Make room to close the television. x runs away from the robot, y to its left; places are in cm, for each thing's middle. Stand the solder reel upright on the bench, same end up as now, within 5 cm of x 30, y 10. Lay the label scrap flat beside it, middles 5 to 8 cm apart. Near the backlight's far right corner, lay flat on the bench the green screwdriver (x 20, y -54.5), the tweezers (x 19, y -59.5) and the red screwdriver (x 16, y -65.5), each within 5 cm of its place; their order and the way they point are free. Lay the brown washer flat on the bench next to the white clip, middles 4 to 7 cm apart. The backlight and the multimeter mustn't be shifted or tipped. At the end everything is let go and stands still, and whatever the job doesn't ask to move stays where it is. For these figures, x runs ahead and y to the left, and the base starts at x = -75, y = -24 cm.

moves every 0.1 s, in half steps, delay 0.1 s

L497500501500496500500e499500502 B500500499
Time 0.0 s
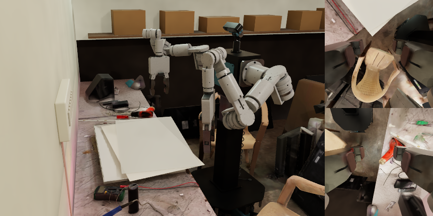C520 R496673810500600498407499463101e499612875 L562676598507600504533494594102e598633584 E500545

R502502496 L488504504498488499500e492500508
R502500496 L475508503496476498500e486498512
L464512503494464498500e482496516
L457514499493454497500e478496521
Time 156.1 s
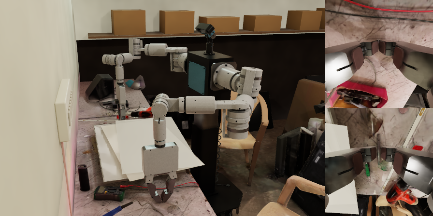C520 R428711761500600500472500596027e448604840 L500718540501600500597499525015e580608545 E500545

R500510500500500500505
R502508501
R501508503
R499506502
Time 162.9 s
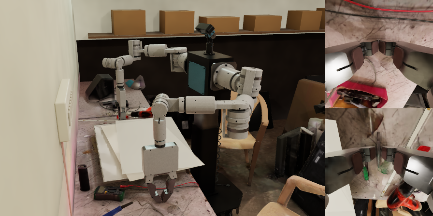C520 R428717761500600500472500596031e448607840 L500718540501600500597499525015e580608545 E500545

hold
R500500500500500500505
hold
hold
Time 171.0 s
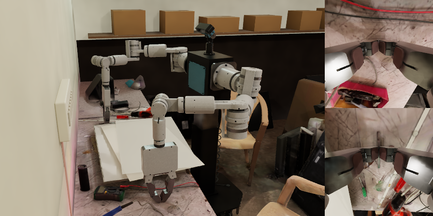C520 R400715759495600499474499596015e447606830 L500718541501600500597499525015e579608545 E500545

R474500496499502502500
R473500493
R475500492
R473500491499500502500
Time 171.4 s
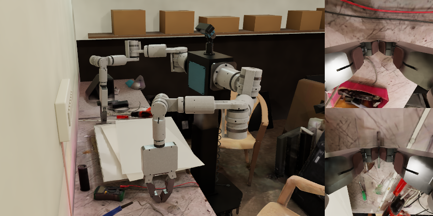C520 R394715758494600499474499597015e446606827 L500718541501600500597499525015e579608545 E500545

R479500494
R480500496499500502500
R474500494498502504500
R473500493
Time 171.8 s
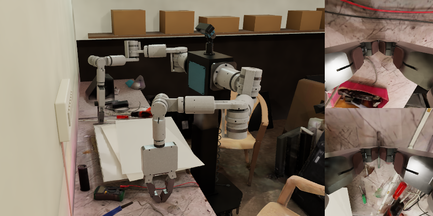C520 R389715756492600498474500597015e446606824 L500718541501600500597499525015e579608545 E500545

R473500493
R473500491499500502500
R479498494
R481498494499500502500
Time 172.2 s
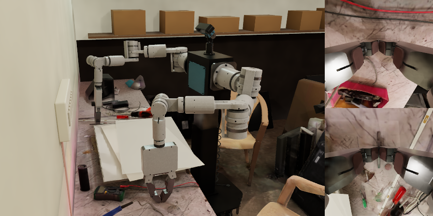C520 R383715755491600498475500597015e446606820 L500718541501600500597499525015e579608545 E500545

R479500494
R483502495499500502500
R483500495
R484500496
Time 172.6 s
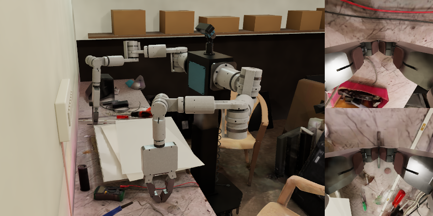C520 R380715754490599497475500597015e446606818 L500718541501600500597499525015e579608545 E500545

R487500495501502503500
R487498495
R488500497
R491500496
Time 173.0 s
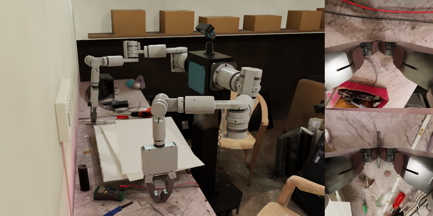C520 R376715753488599498476499597015e446605814 L500718541501600500597499525015e579608545 E500545

R491500496
R494500498
R494500498e500500504
R492500499499500502500
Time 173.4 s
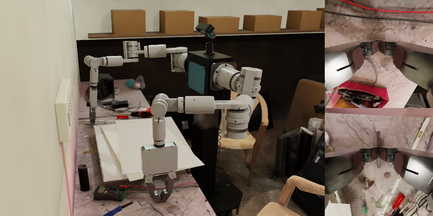C520 R374715753488599498476499597015e446605812 L500718541501600500597499525015e579608545 E500545

R494500498e500500506
R494500498
R494500498
R496500498
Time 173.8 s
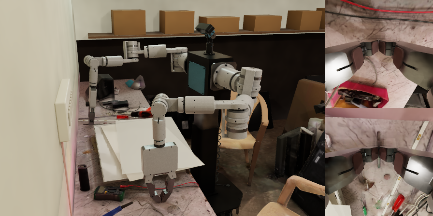C520 R373714753487599498476499597015e446605812 L500718541501600500597499525015e579608545 E500545

R496500498
R494500500
R494500498
R496500498
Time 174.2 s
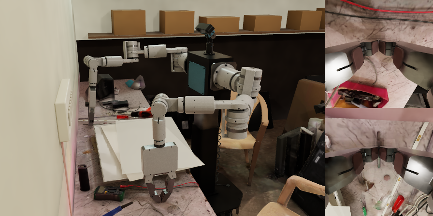C520 R372715753488599498476499597015e446605810 L500718541501600500597499525015e579608545 E500545

R496498498e500500504
R494498498
R495500496499500502500e500498504
R496502498e499498508
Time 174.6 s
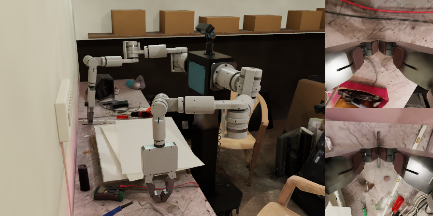C520 R371714752487599497476499597015e446605809 L500718541501600500597499525015e579608545 E500545

R496502500
hold
hold
hold
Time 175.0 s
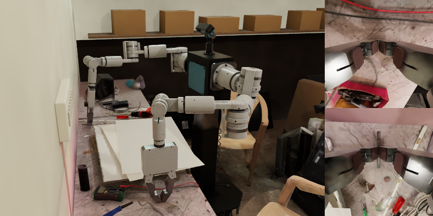C520 R370715752487599497476499597015e446605809 L500718541501600500597499525015e579608545 E500545

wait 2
R499502502
R500502500
R500504500
R500506500
R500506500
R502506501
R502506501
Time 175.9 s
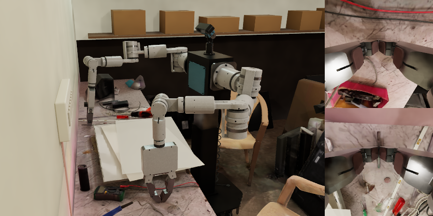C520 R370715752486599497476499597015e446605809 L500718541501600500597499525015e579608545 E500545

R499504502
R499506502
R500506500
hold
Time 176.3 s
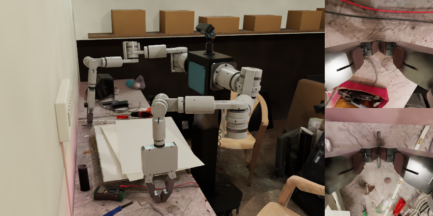C520 R370716752486599497476500597015e446605809 L500718541501600500597499525015e579608545 E500545

hold
hold
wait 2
R500500500500500500511
R500500500500500500511
